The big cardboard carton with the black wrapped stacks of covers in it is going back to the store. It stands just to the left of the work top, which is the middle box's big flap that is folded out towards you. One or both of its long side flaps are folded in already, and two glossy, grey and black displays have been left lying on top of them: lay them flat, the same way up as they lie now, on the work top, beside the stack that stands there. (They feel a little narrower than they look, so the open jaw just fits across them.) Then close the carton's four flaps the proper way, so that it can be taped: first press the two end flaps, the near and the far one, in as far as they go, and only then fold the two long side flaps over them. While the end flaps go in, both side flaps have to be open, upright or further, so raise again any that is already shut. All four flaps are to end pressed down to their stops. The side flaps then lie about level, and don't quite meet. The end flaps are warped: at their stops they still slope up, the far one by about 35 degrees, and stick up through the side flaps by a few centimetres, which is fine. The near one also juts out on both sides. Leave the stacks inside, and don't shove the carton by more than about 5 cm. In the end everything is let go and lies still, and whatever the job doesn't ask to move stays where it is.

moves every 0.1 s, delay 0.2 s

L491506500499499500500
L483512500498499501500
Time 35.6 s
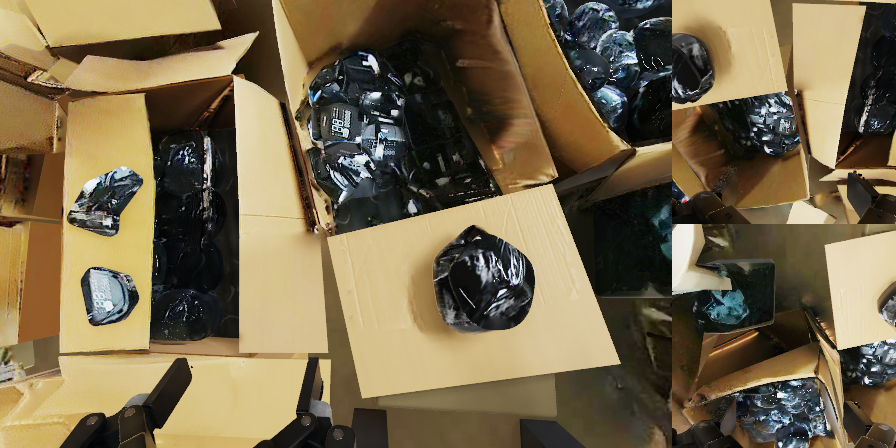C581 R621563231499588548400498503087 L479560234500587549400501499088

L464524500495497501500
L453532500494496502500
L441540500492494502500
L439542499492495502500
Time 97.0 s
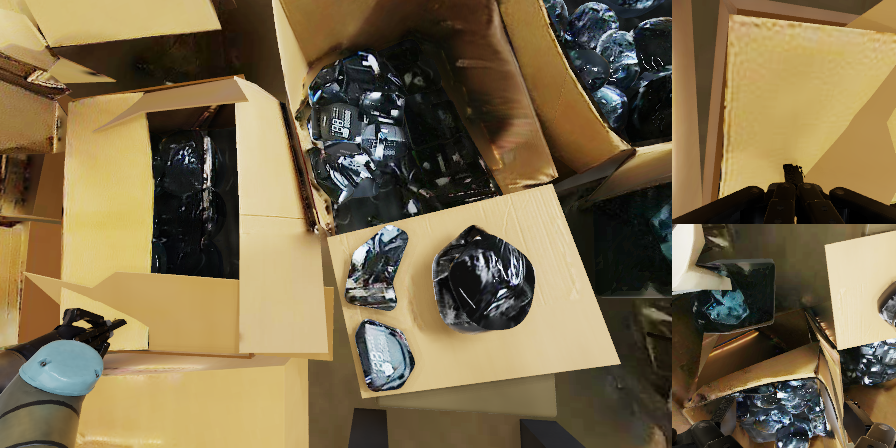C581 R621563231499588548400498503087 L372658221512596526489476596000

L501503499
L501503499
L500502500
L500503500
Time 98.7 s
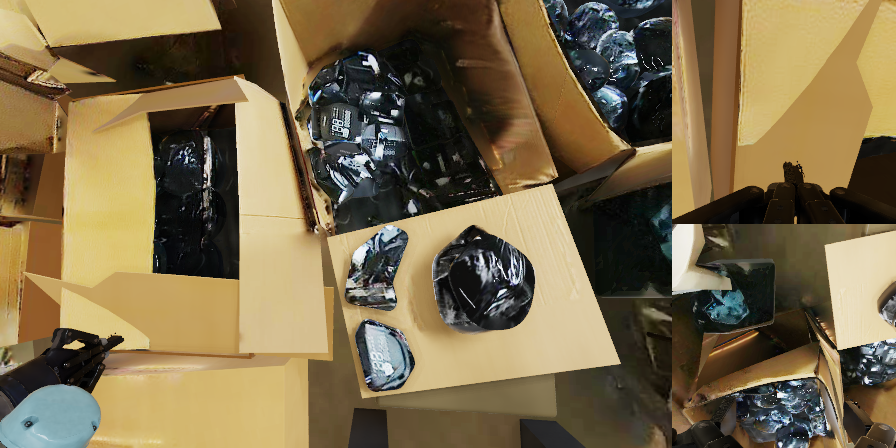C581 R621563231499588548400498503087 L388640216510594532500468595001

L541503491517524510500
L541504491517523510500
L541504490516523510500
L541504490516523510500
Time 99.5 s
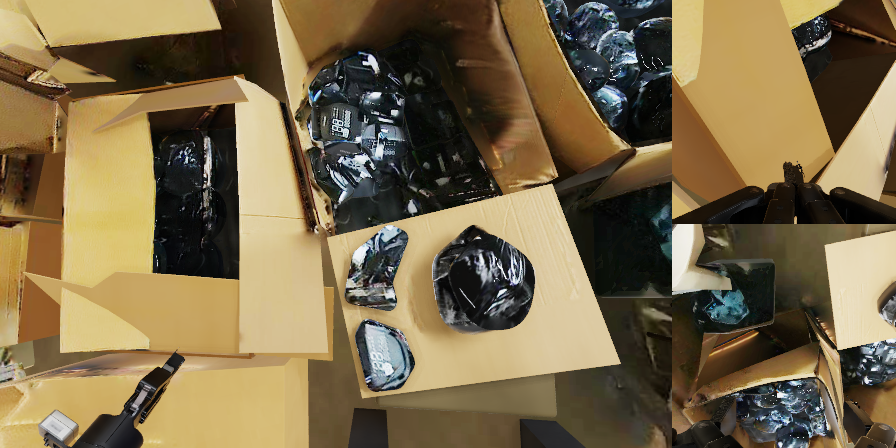C581 R621563231499588548400498503087 L418643208518577562559441556001

L541505490516524510500
L542504490517523510500
L542505490517523510500
L542504489516523509500
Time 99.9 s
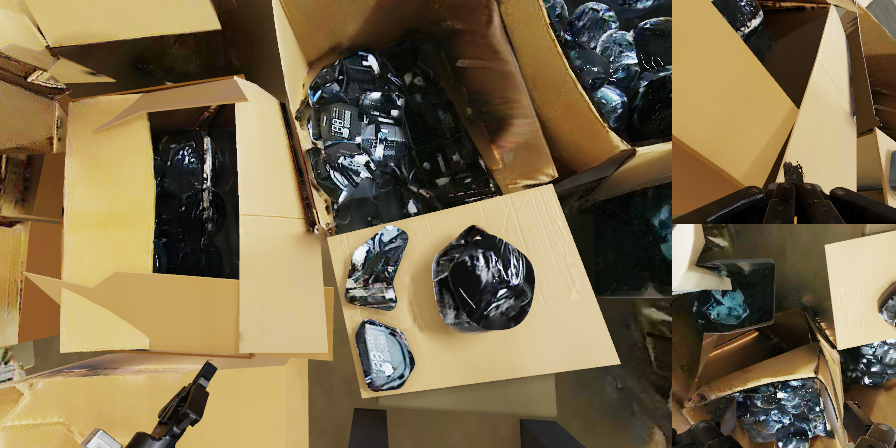C581 R621563231499588548400498503087 L432645204529565570578442522001

L542504489516523510500
L543504489516523510500
L542505490516523510500
L541505490516523509500
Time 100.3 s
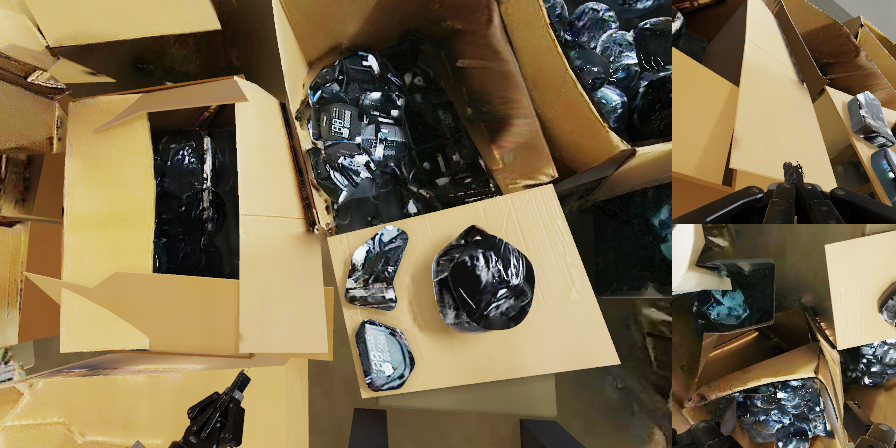C581 R621563231499588548400498503087 L448646200543555572586451486001

L541506491516522509500
L537512494513518508500
L533518498510515506500
L525527504505509503500
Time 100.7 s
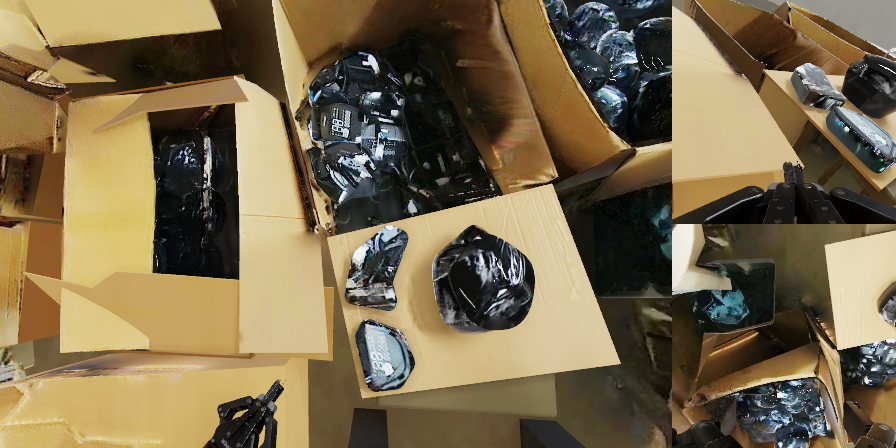C581 R621563231499588548400498503087 L462648196557546568582466454001

L521533508503505502500
L516534510
L514532509
L507524508
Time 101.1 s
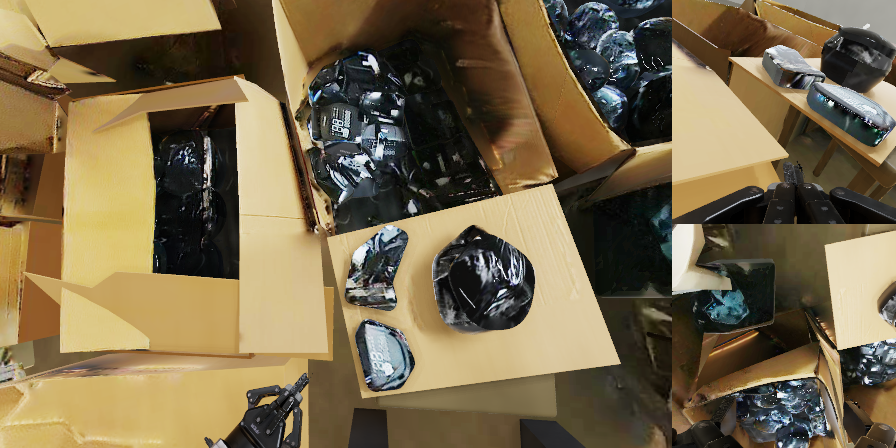C581 R621563231499588548400498503087 L470659199561544566579472446001

L503520507
L500510504
L500505501
hold
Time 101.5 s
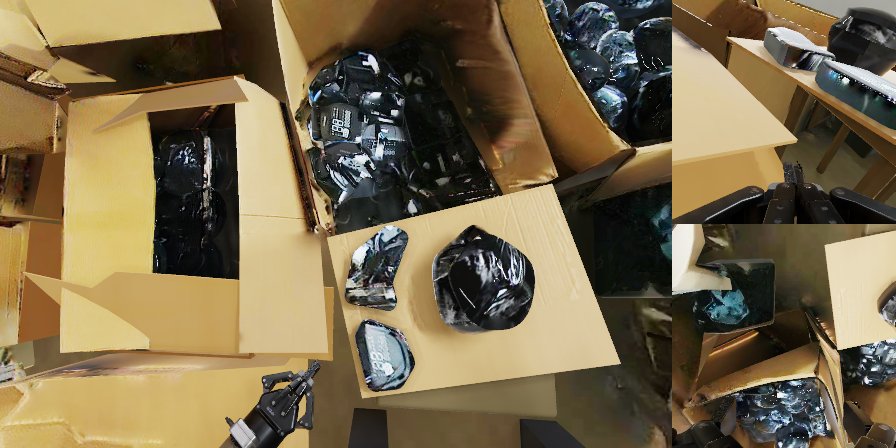C581 R621563231499588548400498503087 L472667201561544566579472446001

hold
hold
hold
L500500501
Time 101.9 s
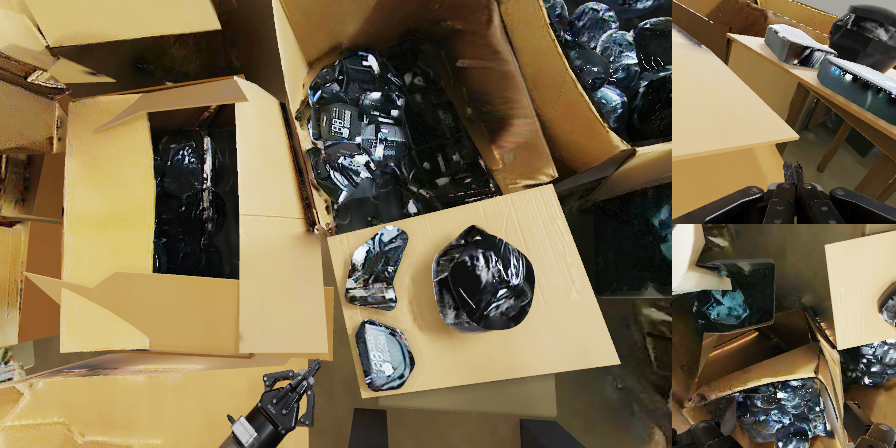C581 R621563231499588548400498503087 L472667201561544566579472446001

L500500502501500500500
L500501503
L500501503502500499500
L500501503
L501501502502500499500
L501501502
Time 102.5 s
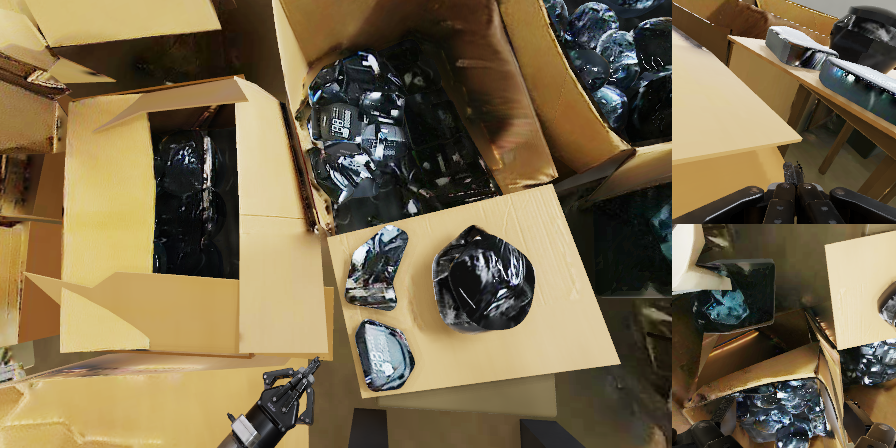C581 R621563231499588548400498503087 L472667202561543567579472445001

L501502502502500500500
L500501503
L500501502502500500500
L500500502
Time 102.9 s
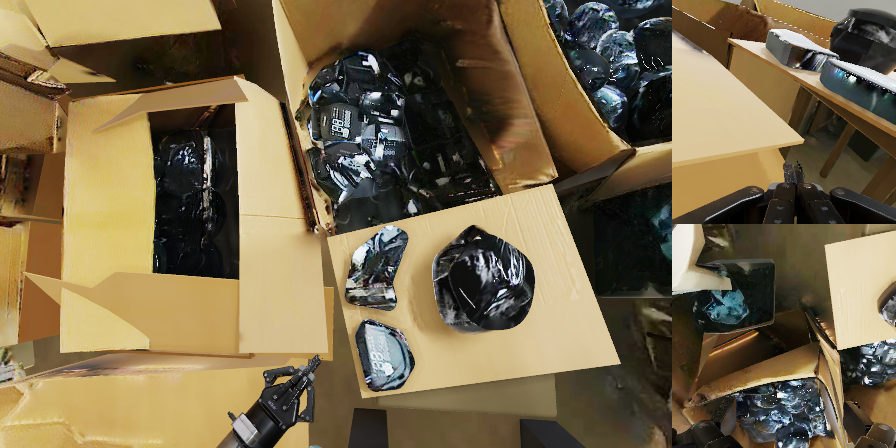C581 R621563231499588548400498503087 L472667203561541568579474445001

L500500502
L500500503
L501500503
L501501503
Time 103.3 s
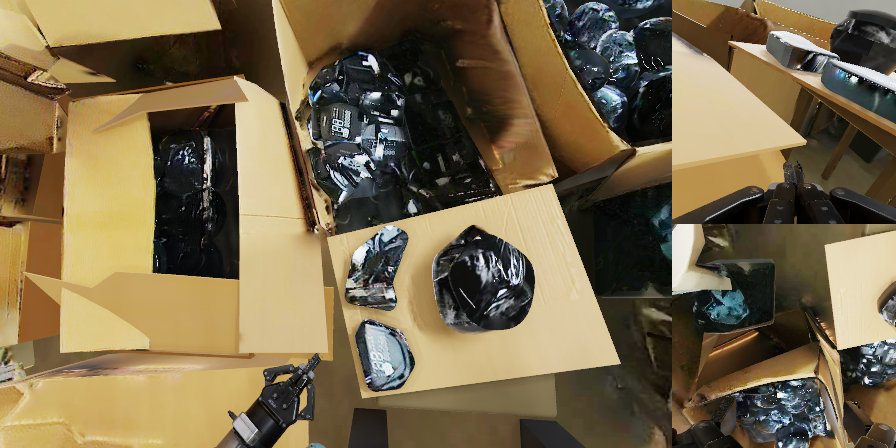C581 R621563231499588548400498503087 L472667204561541568579474445001

L500501502
L500501503
L500500502
L500500503
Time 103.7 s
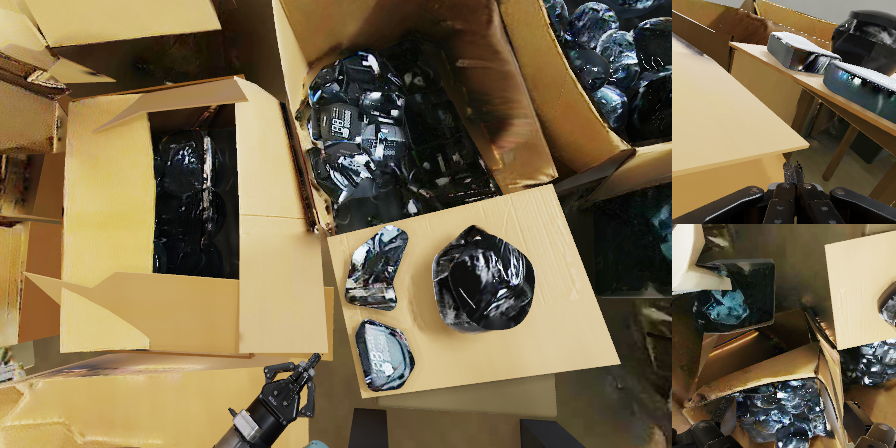C581 R621563231499588548400498503087 L472667205561541568579474445001

L500500502
L500500502
L500500502
L500501502
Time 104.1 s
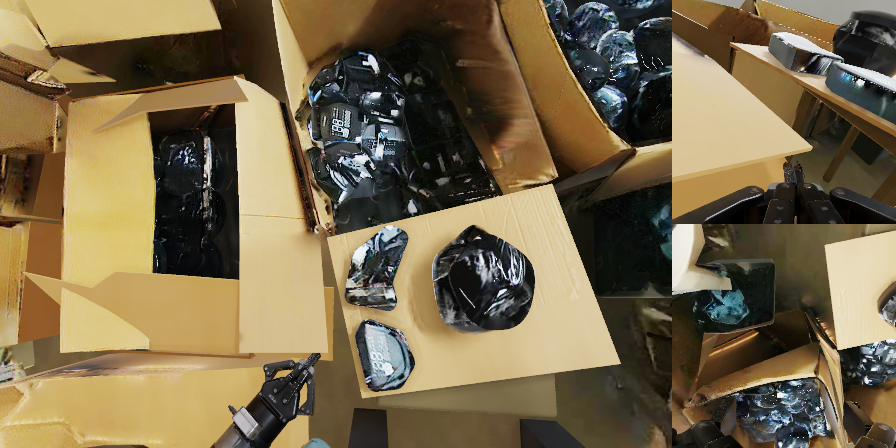C581 R621563231499588548400498503087 L472667206561541568579474445001

L500500503
L500500503
L500500503
L500500503
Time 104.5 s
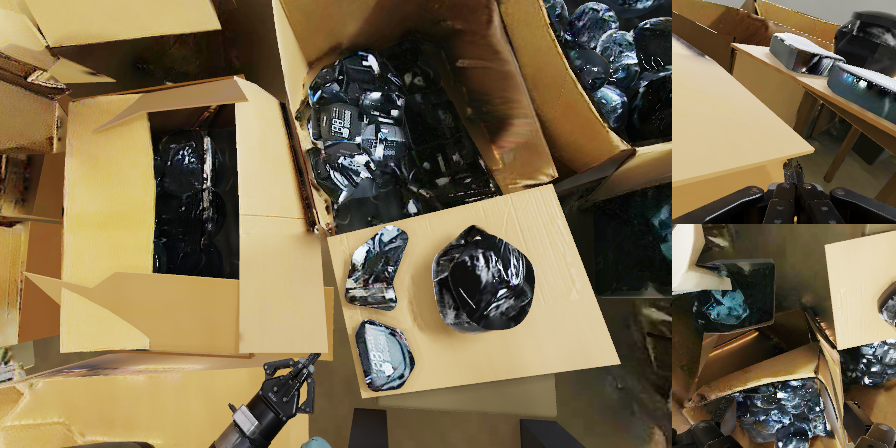C581 R621563231499588548400498503087 L472667207561541568579474445001

L500500503
L501501503
L501501502
L501501502
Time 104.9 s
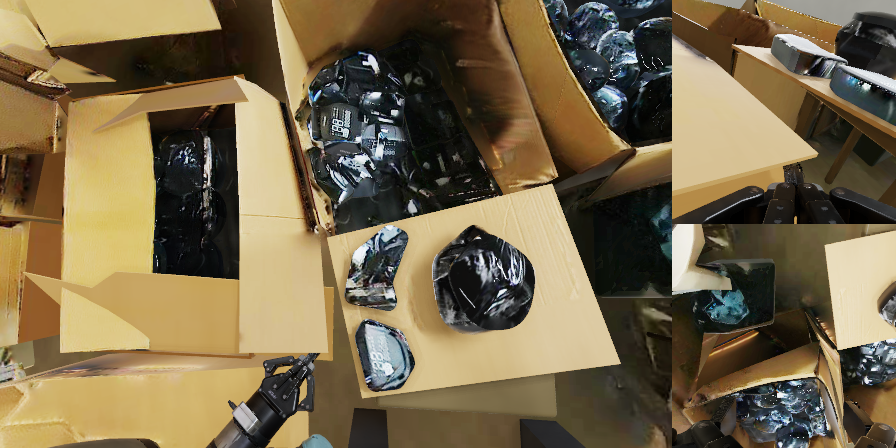C581 R621563231499588548400498503087 L472667208561541568579474445001

hold
hold
hold
hold
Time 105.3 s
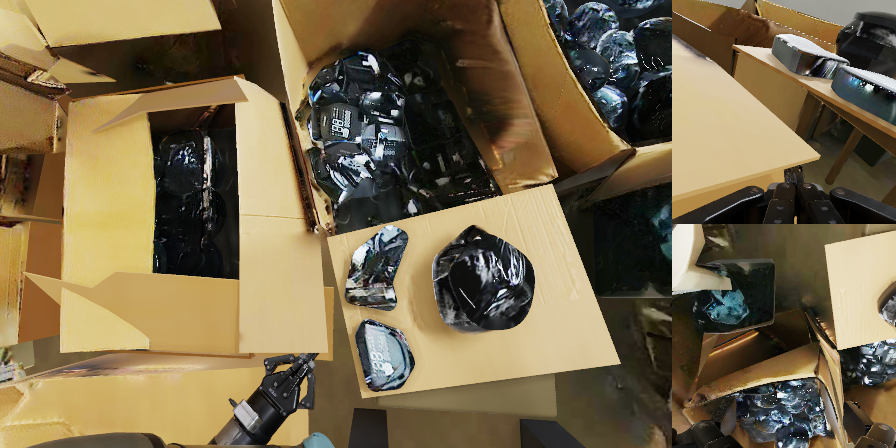C581 R621563231499588548400498503087 L472667208561541568579474445001

hold
L499493501499498497500
L499487502497496495500
L498479501496492491500
L498476500495490489500
L496474499495489487500
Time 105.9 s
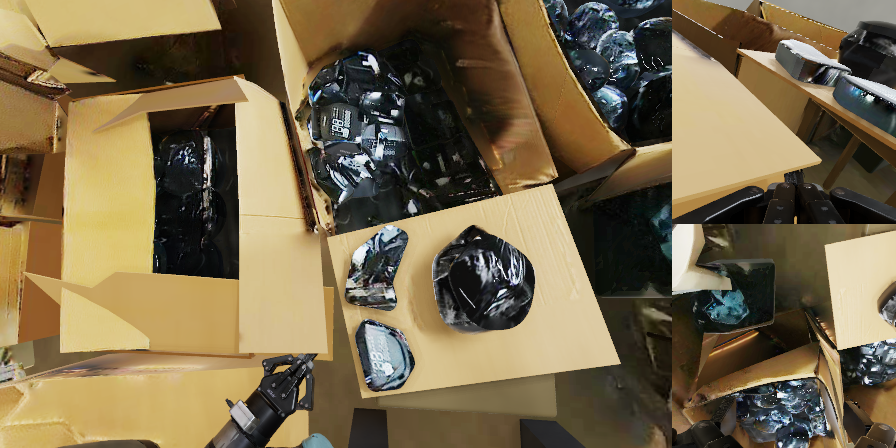C581 R621563231499588548400498503087 L472664209560540569580468449001

L495473499495489487500
L492472498494488487500
L490471498493487487500
L487471498492487487500
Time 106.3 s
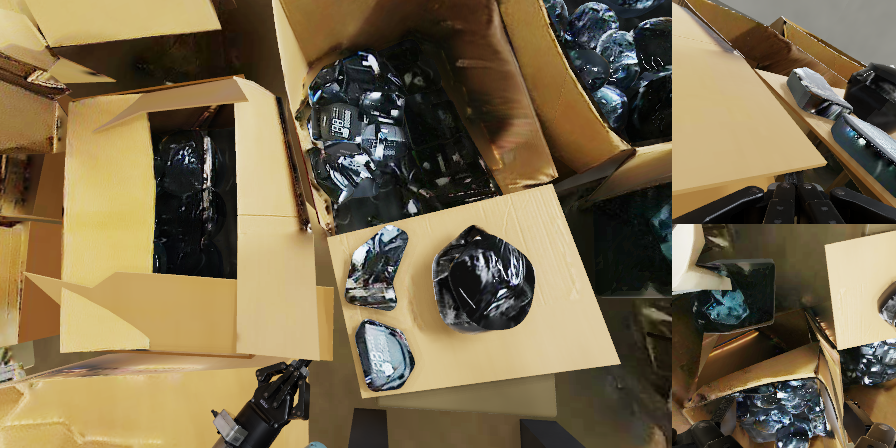C581 R621563231499588548400498503087 L470654209556535575580452464001

L485472498491486487500
L481473497491486486500
L479474497490487486500
L476476497491487485500
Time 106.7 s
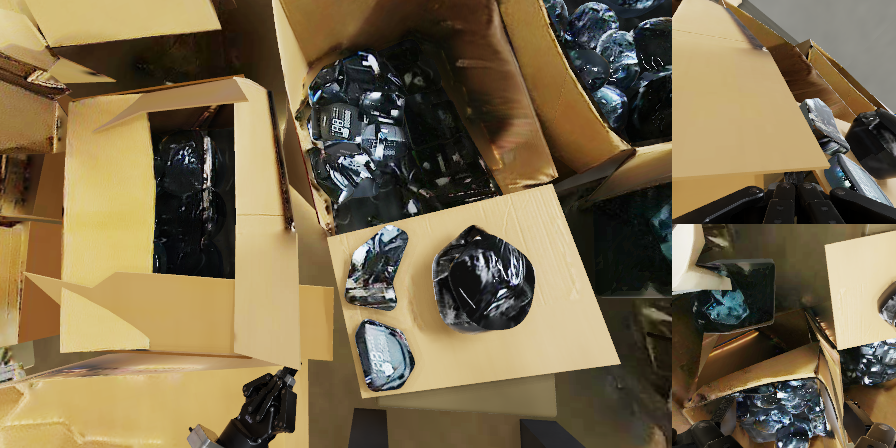C581 R621563231499588548400498503087 L465644208548536580575436484001

L475476498491487485500
L472479498491486484500
L471480498490487484500
L468484498490486482500
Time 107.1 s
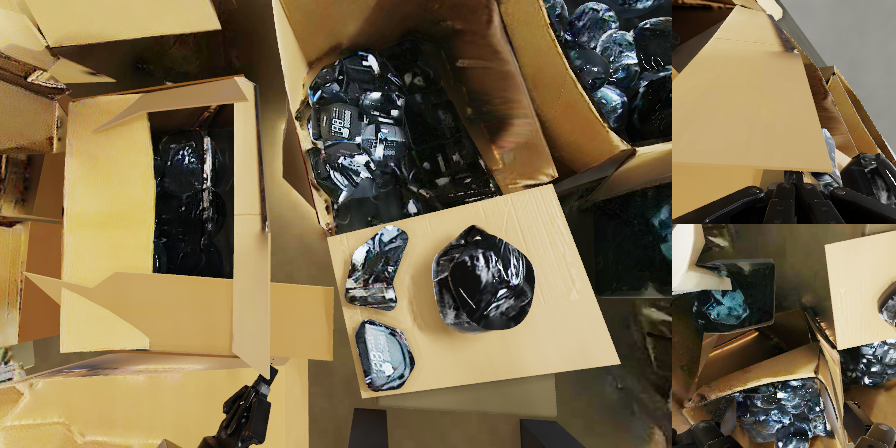C581 R621563231499588548400498503087 L456636207542538583562422505001

L467485498490486481500
L465489498490485479500
L464491498489484478500
L464496499489482476500
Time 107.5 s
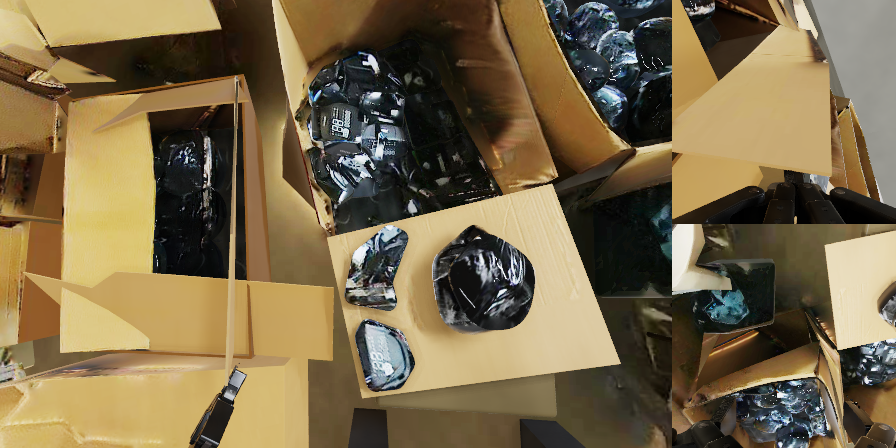C581 R621563231499588548400498503087 L444631207536540584539412525001

L464499499489481476500
L466503499489481475500
L467505499489482475500
L470508500489482474500
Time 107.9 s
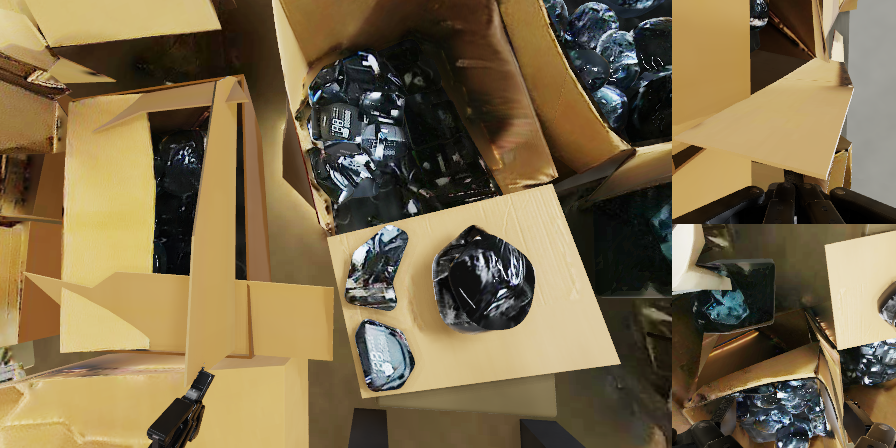C581 R621563231499588548400498503087 L431630207529543585504410544001

L471509500489482475500
L474512501487483479500
L475512501485485483500
L479514502481492498500
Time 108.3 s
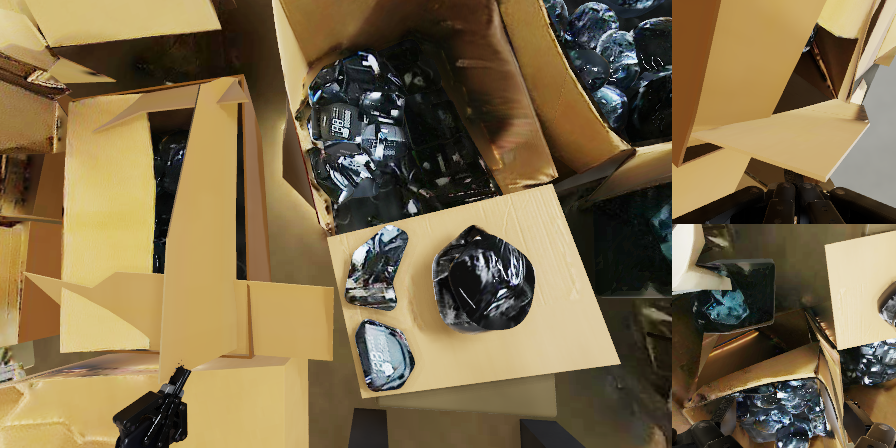C581 R621563231499588548400498503087 L420633207524548584466423554001

L482514502478499509500
L486514510475505519500
L487514517475506519500
L489514530476506519500
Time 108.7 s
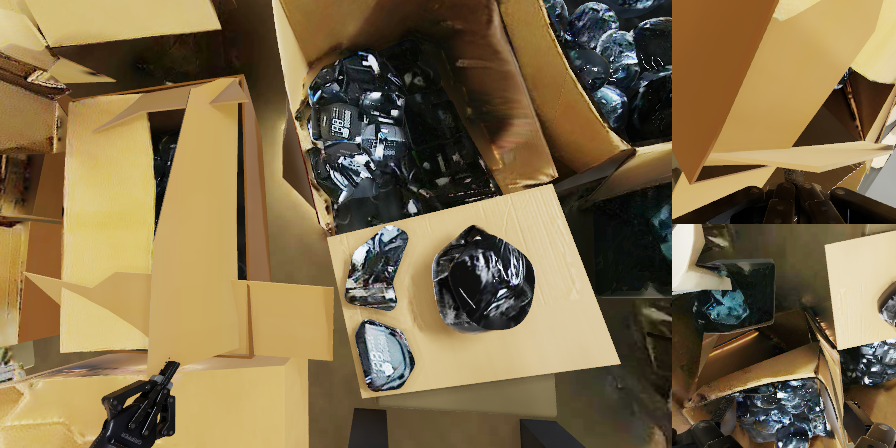C581 R621563231499588548400498503087 L413639209516570569467438571001

L490514537477506518500
L491512545481505515500
L490511547484504513500
L490511549487503510500
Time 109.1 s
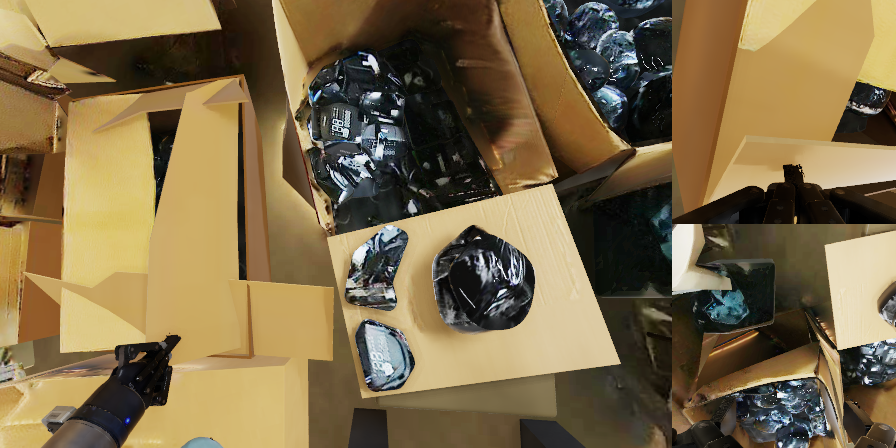C581 R621563231499588548400498503087 L410644221500589545486455588001

L490512550487503510500
L490513549488502509500
L490514549489502508500
L490518545491502507500
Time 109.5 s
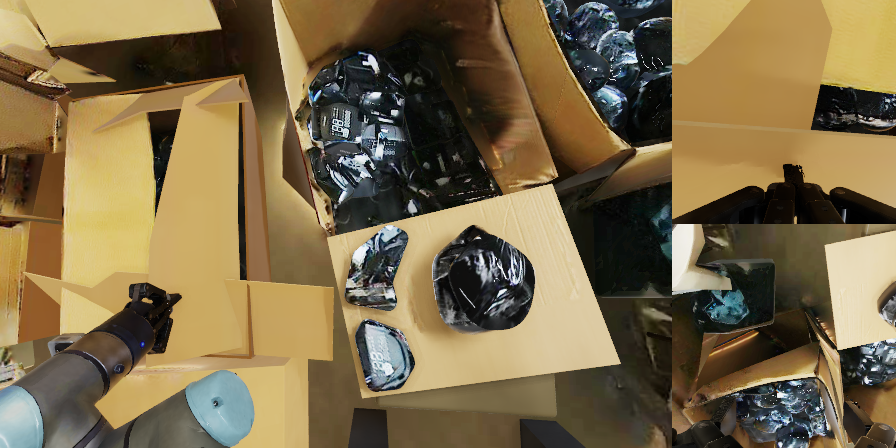C581 R621563231499588548400498503087 L406649239489595531495469595001

L490522543492502506500
L492524527495501504500
L493522514
L496514502
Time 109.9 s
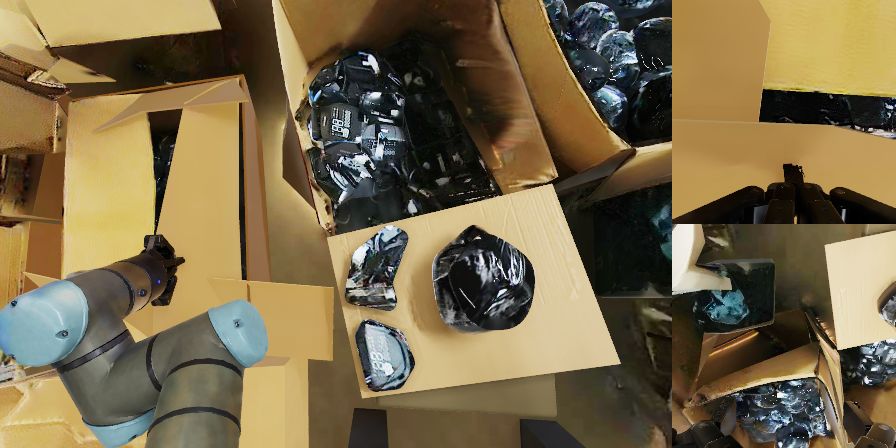C581 R621563231499588548400498503087 L403656255482596521499478598001

L498506501
hold
hold
L500500500
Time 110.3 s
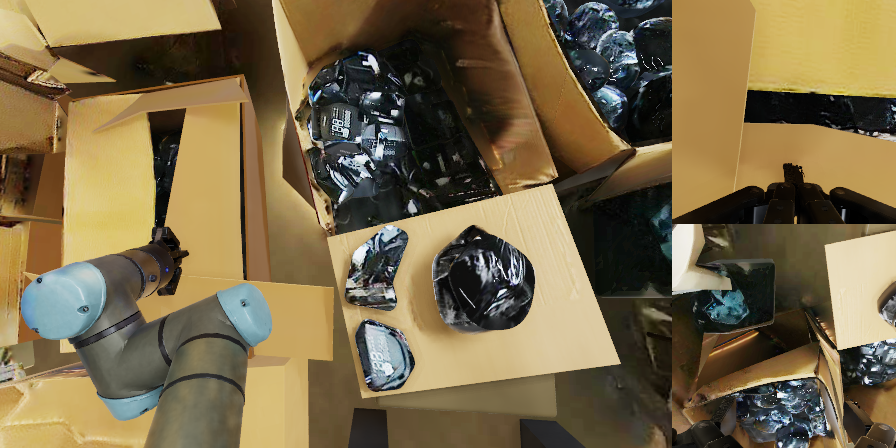C581 R621563231499588548400498503087 L403659255482596521499478598001

L500501500
L500502500
L500503500
L500503500
L500503500
L500502499
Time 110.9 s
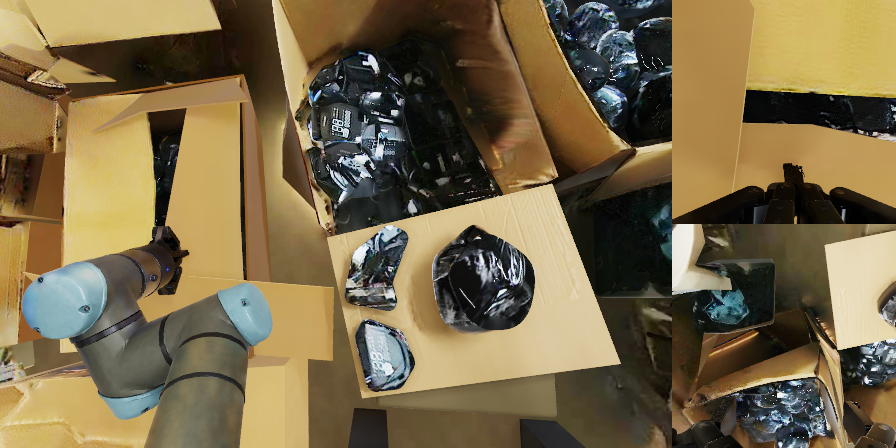C581 R621563231499588548400498503087 L402660256482596521499478598001

L500502499
L500502499
L500503499
L501503499
L501503499
